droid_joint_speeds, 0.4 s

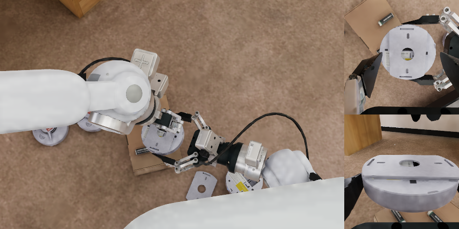R joints -71 72 12 83 6 19 -42, 364 24 215, 49 85 -17, 87 -50 -1, 97. L joints -35 -59 94 -111 -139 24 -41, 370 19 279, 5 -21 -98, -50 -85 16, 75. Camera 102 37 1192, 30 -5 -95, -16 -99 0

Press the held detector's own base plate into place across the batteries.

[0.01, -0.02, -0.03, -0.01, 0.38, -0.29, -0.06, 0.43, 0.05, 0.53, 0.21, -0.78, 0.80, -0.77, -0.18, 0.33]
